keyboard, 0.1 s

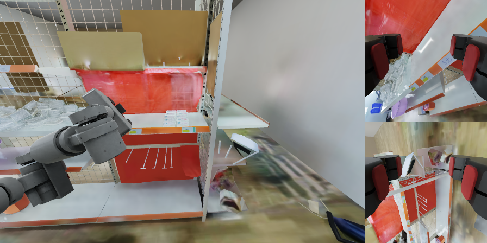R 510 238 124, 2 64 77, -4 77 -64, 106. L -344 235 630, -34 33 88, 52 84 -11, 106. Base. Head 0 24. Camera 377, 0 41 91, 100 0 0

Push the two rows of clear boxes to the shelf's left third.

B 3 -4 -0.6
